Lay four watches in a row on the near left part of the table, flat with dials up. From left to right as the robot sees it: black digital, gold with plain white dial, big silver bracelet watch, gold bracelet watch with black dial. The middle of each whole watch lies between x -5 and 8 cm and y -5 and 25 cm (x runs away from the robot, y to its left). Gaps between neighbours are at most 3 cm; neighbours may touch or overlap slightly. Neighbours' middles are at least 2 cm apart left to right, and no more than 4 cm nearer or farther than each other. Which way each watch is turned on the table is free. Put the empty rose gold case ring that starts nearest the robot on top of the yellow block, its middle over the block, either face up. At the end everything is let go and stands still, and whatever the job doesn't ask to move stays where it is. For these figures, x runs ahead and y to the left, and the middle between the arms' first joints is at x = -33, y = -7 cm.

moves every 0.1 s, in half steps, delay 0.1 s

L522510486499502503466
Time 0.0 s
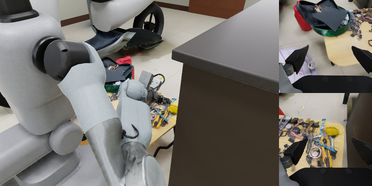C535 R528647456543558570584502446092e498608312 L401649520566559548557502418092e303593409

L544522472498506504466
L561522462495508503473
L561524462496508505491e486504548
L561520465498508504500e482500553
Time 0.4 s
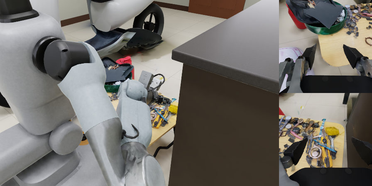C535 R528647456543558570584502446092e498608312 L409654515565562544555502417059e303595412

L559522462496508505500
L560524461496508505500
L560520463498508504500
L558522465496508505500e497520564
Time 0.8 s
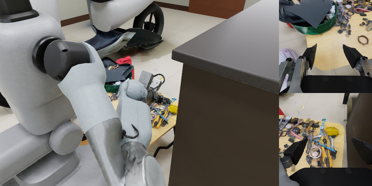C535 R528647456543558570584502446092e498608312 L420659508564566540551503414058e302598422

L560522463496508505500e497522576
L559522462496510505500
L558524460495508503500
L558526465498506504500
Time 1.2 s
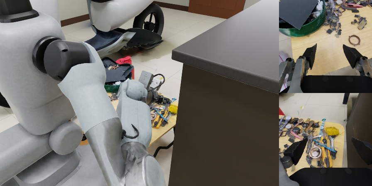C535 R528647456543558570584502446092e498608312 L432664501563569534546502411058e303604435

L555526467496506505500e513518601
L555526464496508505500e513506630
L554528465497510507500
L550526463496508505500
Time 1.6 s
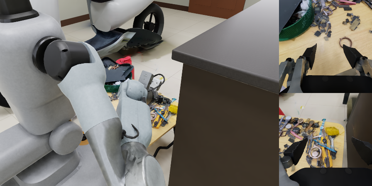C535 R528647456543558570584502446092e498608312 L443669494562572530542501409058e307609452

L530516480499504503500
L524514482498504504500e523504557
L525516484498504504500e526504562
L525512486
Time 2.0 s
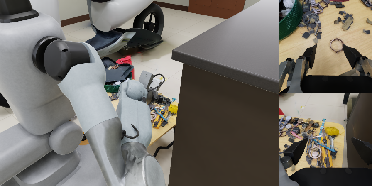C535 R528647456543558570584502446092e498608312 L450673489561575527540501408058e313613465

L518512488499504503500
L515510490e520504535
L513506494e518500536
L510508493499502503500
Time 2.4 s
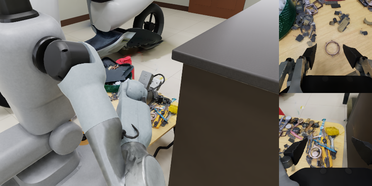C535 R528647456543558570584502446092e498608312 L454675487561575525538501407058e318614472

L510506493
L510506493e515496531
L510506493498502501500e515490541
L506506498
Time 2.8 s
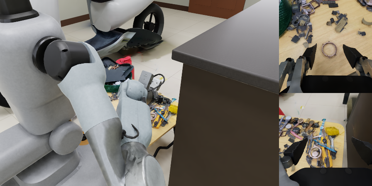C535 R528647456543558570584502446092e498608312 L456676485560576524537500407058e320615476

hold
Le502494511
Le502494511
hold
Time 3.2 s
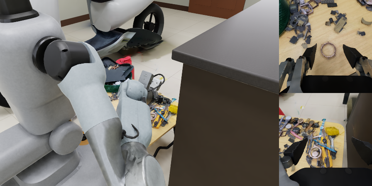C535 R528647456543558570584502446092e498608312 L457676485560576524536501407058e322614479

hold
hold
L497514499
L496528498500502500500
L495536496500506500500e504480531
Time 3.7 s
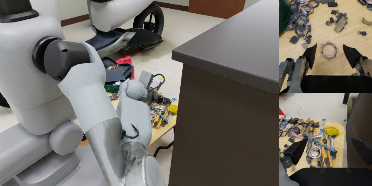C535 R528647456543558570584502446092e498608312 L457678485560576524536501407058e322613480

L493536497e505476537
L496528501
L499520498
L500512500
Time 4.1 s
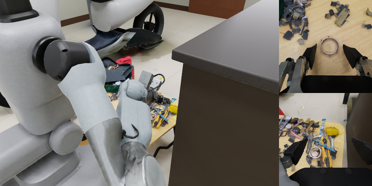C535 R528647456543558570584502446092e498608312 L456684485561576523534501406058e322611485

L502508499e510490522
L502504496498502501460e510490522
L498502501501502502460
L500500500500500500460
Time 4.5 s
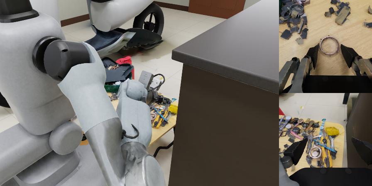C535 R528647456543558570584502446092e498608312 L456685485561576522534500406047e323610487

L500500500500500500460
L500500500500500500460
L500500500500500500460
L500496500
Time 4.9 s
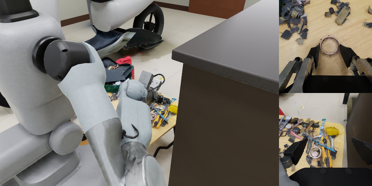C535 R528647456543558570584502446092e498608312 L456685485561576522533501406044e323609487

L500490500
L500480500
L502470499e504480524
L502460499e505476530
L503452498
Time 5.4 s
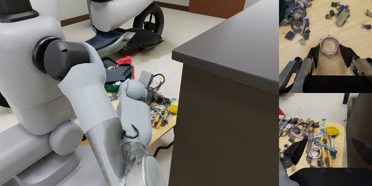C535 R528647456543558570584502446092e498608312 L456681485560577522534501406044e324608489

L504468495
L506486498
hold
hold
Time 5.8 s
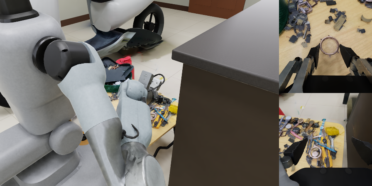C535 R528647456543558570584502446092e498608312 L456677484560577522534501406044e324606492

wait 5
L530492509498506501490
L559490517496510501490
L545492521
L541496519498506501490e538496537
L555496514497510502490e555496548
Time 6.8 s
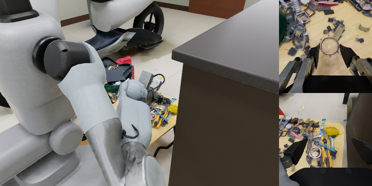C535 R528647456543558570584502446092e498608312 L465675487561577517529499404044e330609494

L569490525497512499490
L539500513498506501490
L540500517498506501490
L556498513494510502490e556488542
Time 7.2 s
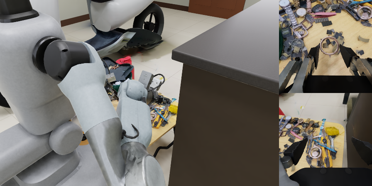C535 R528647456543558570584502446092e498608312 L476673490562577512522497402044e340610501

L569492525496510501490e570472557
L541498519498506501490
L539502513498506501490
L555502504497510502490e562476536
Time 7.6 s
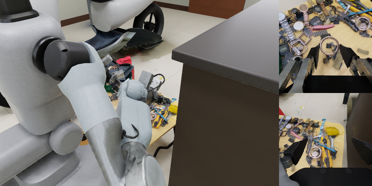C535 R528647456543558570584502446092e498608312 L487671493563578506516495401044e351607509

L570496512497512502490e577466545
L543500515498508501490
L542504509497506502490
L556504497497510502490e565478522
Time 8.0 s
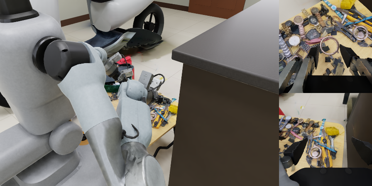C535 R528647456543558570584502446092e498608312 L498670494562578500509493401044e363602515

L571498499496512501490e579472525
L540504507498506501490
L540506503499504503490
L556506487495510503490e568474513
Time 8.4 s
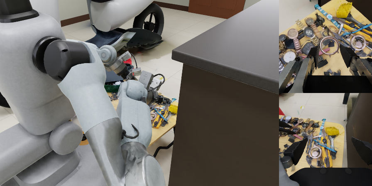C535 R528647456543558570584502446092e498608312 L510670493562578494502491400044e375599518

L571500485494512502490e583464513
L539504505
L539508494498506501490
L553510479497510502490e567474500
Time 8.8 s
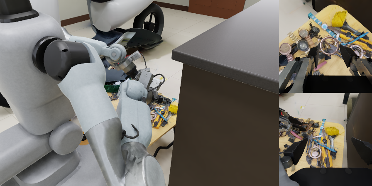C535 R528647456543558570584502446092e498608312 L520669491561578488496488401044e386595520

L567504478497510502490e583464499
L538504497
L537508495498506501490
L552510481496510501490e566472488
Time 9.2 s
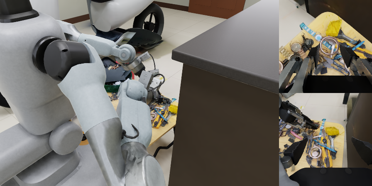C535 R528647456543558570584502446092e498608312 L531669486560578483490486401044e399590519

L562504478496508501490e577464486
L540506495499504503490
L528516499501504502490
L524520494
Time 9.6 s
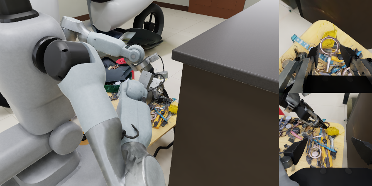C535 R528647456543558570584502446092e498608312 L542670481558578477483483403044e412585516

L523518492498502501490e540478488
L519516492e537472490
L514514503
L512512500500502500490
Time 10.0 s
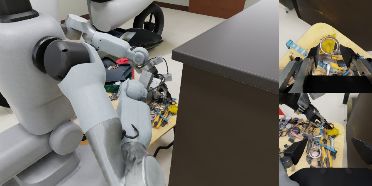C535 R528647456543558570584502446092e498608312 L546672479557578475482483403044e419582514

L509510496
L509512499e519486492
L508512497e522482493
L509508499501502502490
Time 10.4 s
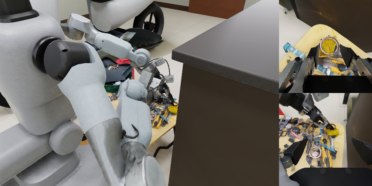C535 R528647456543558570584502446092e498608312 L549674478557578474481483403044e422581512

L506506501
L501504502
L498504504
L498504501
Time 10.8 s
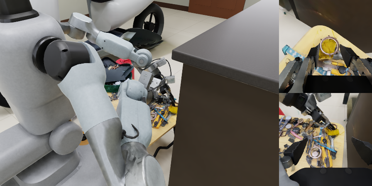C535 R528647456543558570584502446092e498608312 L550675478557578474480483404044e424580511

L498504501
L498504501
L498504501
L498504501
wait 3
L499506498
L497510495
L495510496
L497508499
L500504500500500500514
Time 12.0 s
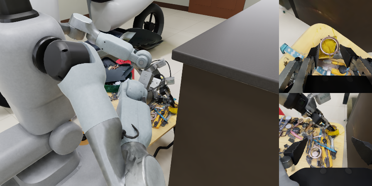C535 R528647456543558570584502446092e498608312 L549676478557578474480483404044e424581511

L500502500500500500513e504492499
L500500500500500500511
hold
hold
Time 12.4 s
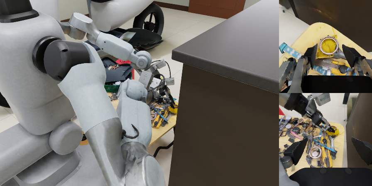C535 R528647456543558570584502446092e498608312 L549677477556578474480483404056e425580511

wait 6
L495478508499494503500
L494458516501486504500
L489460531503476508471
L481478536502470511471
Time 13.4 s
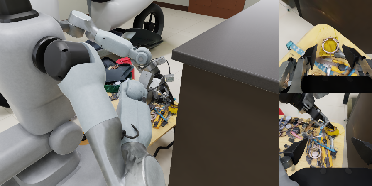C535 R528647456543558570584502446092e498608312 L548673480556580477486482403056e423578513

L474496541502468513478
L473506546502466513493e496484505
L472512545503466512500e502480503
L472510552506468513500
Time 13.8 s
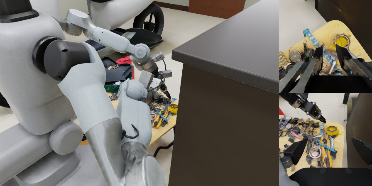C535 R528647456543558570584502446092e498608312 L543672490552585494515484402027e421576515

L471510547504468514500
L475508550503466512500
L475510550502466513500
L475510550502466513500
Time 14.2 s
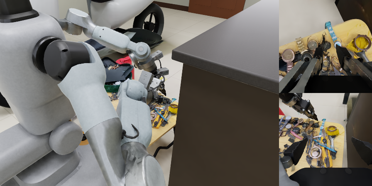C535 R528647456543558570584502446092e498608312 L537674501542590508540490409027e421576514

L478508547503468512500
L482508538502474511500
L486506530503478508500
L491504520502488503500
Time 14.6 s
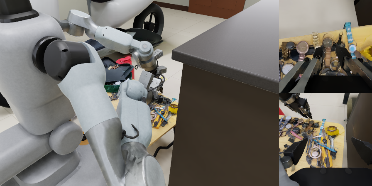C535 R528647456543558570584502446092e498608312 L532675509532593518559496419027e423577513

L494504513499490503500
L491506515501488504500
L492504517501488504500
L493504512501492504500
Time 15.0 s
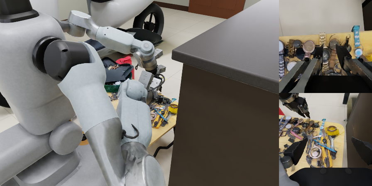C535 R528647456543558570584502446092e498608312 L530676513527594521565498424027e424577512

L494504513502492503500
L494504513501492502500
L493504512499492503500
L493502512499492503500
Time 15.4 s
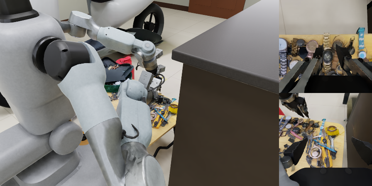C535 R528647456543558570584502446092e498608312 L529676515524594523569500428027e425578511

L497502507
hold
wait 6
L500514500
L502528499500498500500
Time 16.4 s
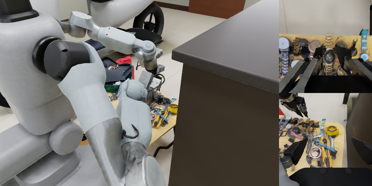C535 R528647456543558570584502446092e498608312 L529677516523594524571500430027e426579511

L500536500
L499536503501496502500
L499526506
L499518503
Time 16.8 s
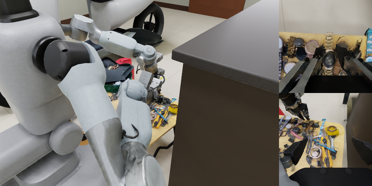C535 R528647456543558570584502446092e498608312 L529683516522595524573501431027e427582509

L499512503
L498510501
L500506500500502500473
L499502503500502500473
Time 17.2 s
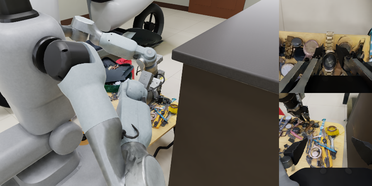C535 R528647456543558570584502446092e498608312 L529685516522595524573501432022e428583508

L498502501500500500482e496508501
L498502501500500500483e496508501
L498502501500500500483
L498502501500500500483
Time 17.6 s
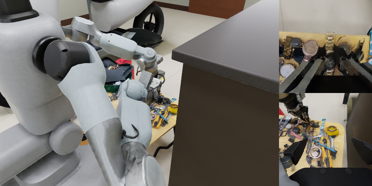C535 R528647456543558570584502446092e498608312 L529685516522594524573501431017e427584508

L502500506
L504500509
L507500514
L508500516
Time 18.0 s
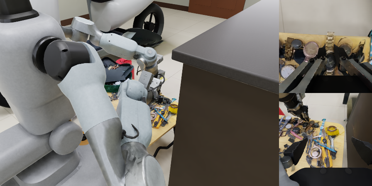C535 R528647456543558570584502446092e498608312 L530685517522595524573501432017e428584508

L508498516
L507496514
L505484511
L504472509
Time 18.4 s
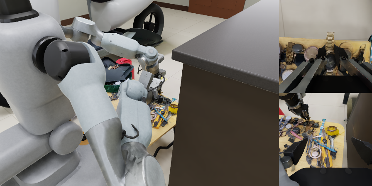C535 R528647456543558570584502446092e498608312 L531685519522595524573501432017e429583507

L504456507
L502450503
L503466501
L503488501
